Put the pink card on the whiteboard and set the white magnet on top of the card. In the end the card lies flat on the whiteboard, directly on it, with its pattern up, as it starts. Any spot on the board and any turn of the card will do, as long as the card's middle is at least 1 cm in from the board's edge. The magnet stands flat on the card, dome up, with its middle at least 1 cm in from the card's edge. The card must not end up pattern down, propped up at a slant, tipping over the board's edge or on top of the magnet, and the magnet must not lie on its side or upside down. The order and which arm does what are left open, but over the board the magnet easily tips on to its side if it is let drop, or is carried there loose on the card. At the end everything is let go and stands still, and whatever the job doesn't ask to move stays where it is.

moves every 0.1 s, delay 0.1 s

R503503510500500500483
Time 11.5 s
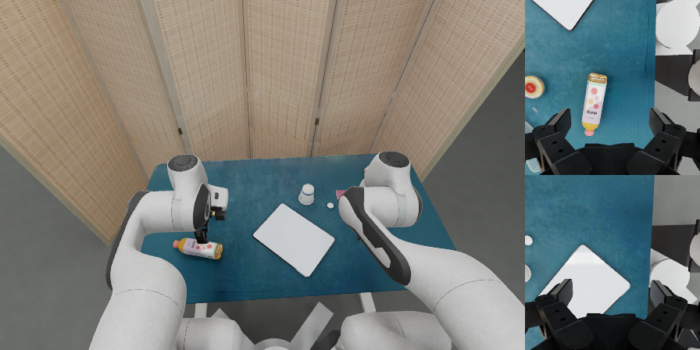C551 R577705358500600499502499400085e581620241 L454705356501600499500499400085e456620238

R506507521500500500483
R510512534500500500484
R514517544
R516519545497499500500
R518522548496498499500
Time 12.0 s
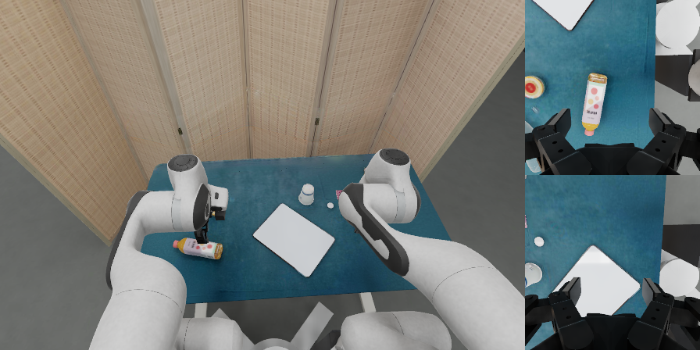C551 R578707367499600503500503400068e581617248 L454705356501600499500499400085e456620238

R518524549496498499500
R518523549497498499500
R518524549497498499500
R519525550497498498500
R518524549498498498500
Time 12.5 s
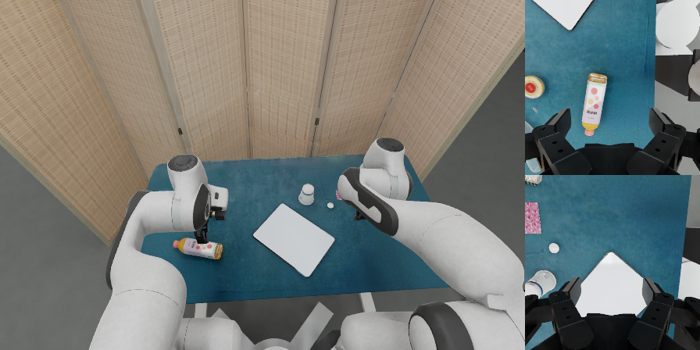C551 R582713381498600501500501400068e581612266 L454705356501600499500499400085e456620238

R518526549498497498500
R518528549498497499500
R518528547498497499500
R518530547498498499500
R517531547498498499500
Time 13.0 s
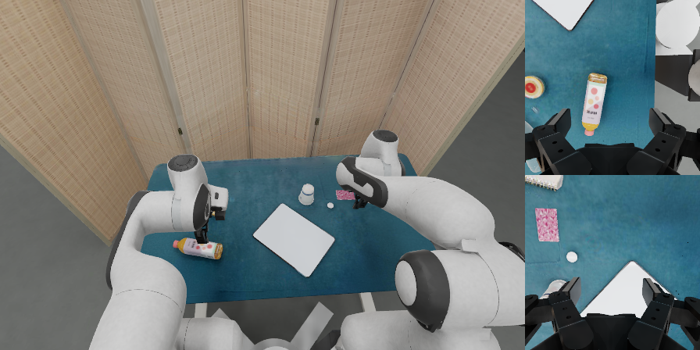C551 R587720397499600501501501400068e581612285 L454705356501600499500499400085e456620238

R516531546
R515533546
R515535546
R514535544
R514537543
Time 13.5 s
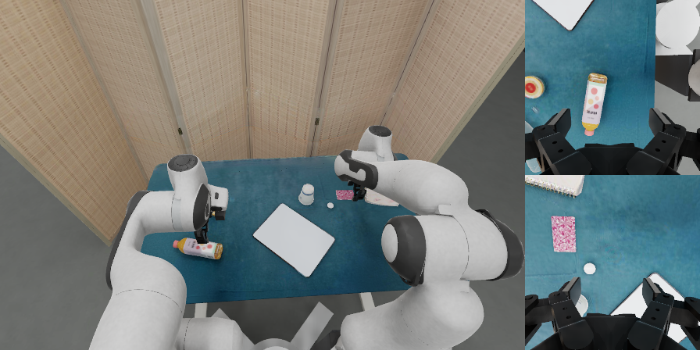C551 R591730411500600501502501400068e582616303 L454705356501600499500499400085e456620238

R513539543
R512539541
R511542540
R510544539
R509544537
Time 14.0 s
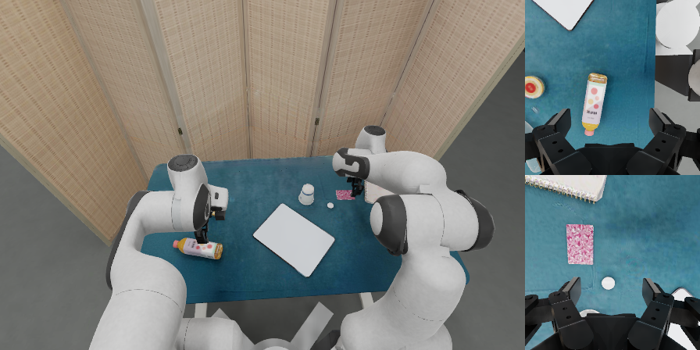C551 R595742424501600500502500400068e583623319 L454705356501600499500499400085e456620238

R508545534500498502500
R507543530
R506539526
R504534522
R503527518
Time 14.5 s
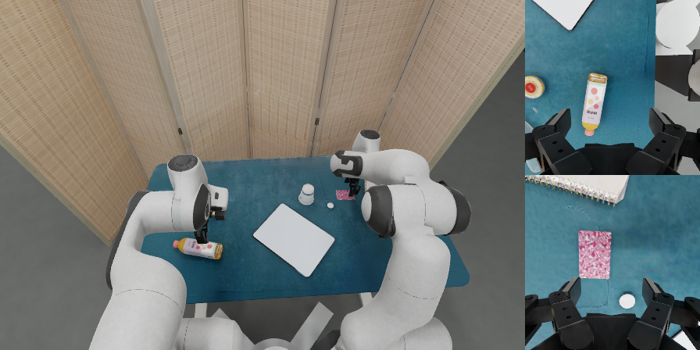C551 R598756433501600500503500400068e584633332 L454705356501600499500499400085e456620238

R501522515
R501519512
R500517511
R500516510
R500516509
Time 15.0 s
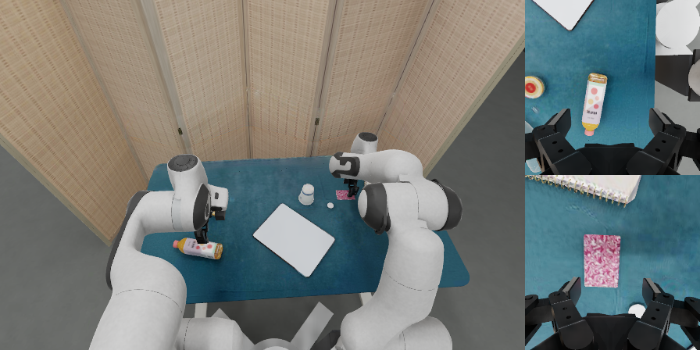C551 R599761436502600500503499400068e584637336 L454705356501600499500499400085e456620238

R500517509
R499517509
R499514508
R499512507
R498509506
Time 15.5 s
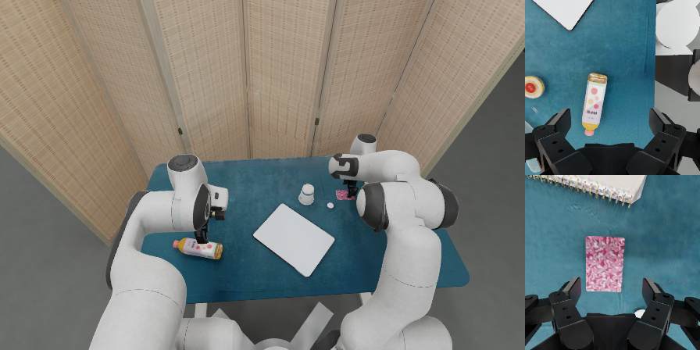C551 R600764437502600499503499400068e584639338 L454705356501600499500499400085e456620238

R498507505
R498507505
R498507505
R498507504
R498507504
R498507504
R498507504
R498507504
R499507504
R500506503
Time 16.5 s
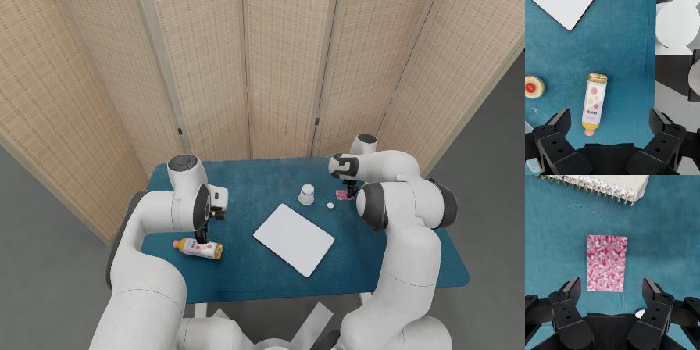C551 R599765438500600500503500400068e585639339 L454705356501600499500499400085e456620238

R500504503
R499501501
hold
R499498500
R499498500
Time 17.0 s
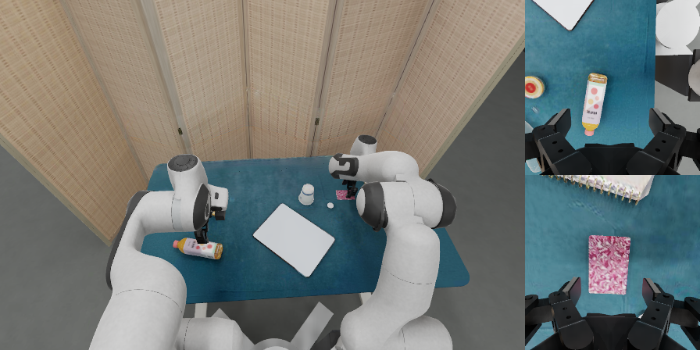C551 R599767439500600500504500400068e585641340 L454705356501600499500499400085e456620238

R499498499
R499498499
R499498499
R499498499
R499498499
R499498499
R503506501
R507512503500502500500
R507513503
R507517504500503499500
R506518504
R504517504
R503515503500503499500
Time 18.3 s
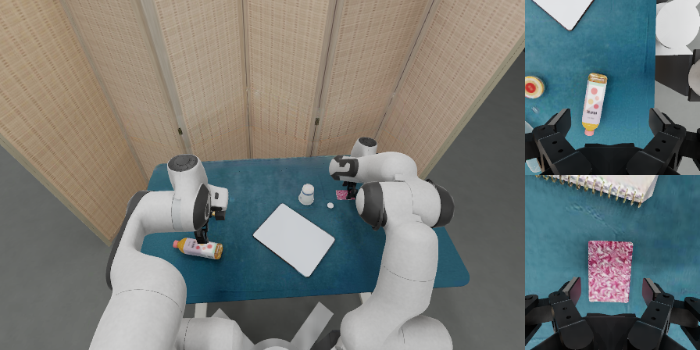C551 R601771439499600500502500400068e586643342 L454705356501600499500499400085e456620238

R503510503500503499500
R503509502500503499500
R503508502
R503508501
R503508501
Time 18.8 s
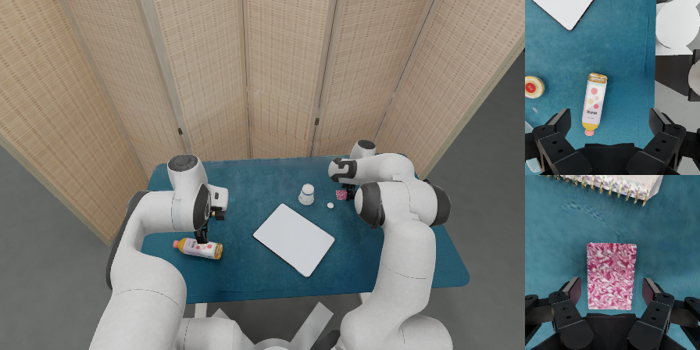C551 R601775440499600500502500400068e586646343 L454705356501600499500499400085e456620238

R502508501
R502506502
R502504502
R502503502
R502502502
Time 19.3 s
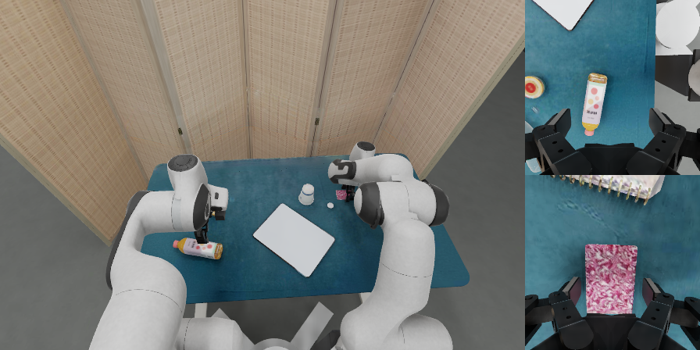C551 R601777440499600500502500400068e586647344 L454705356501600499500499400085e456620238

R502501501
R502501501
R502501501
R502501501
R502501501
R502501501
R502501501
R502501501
hold
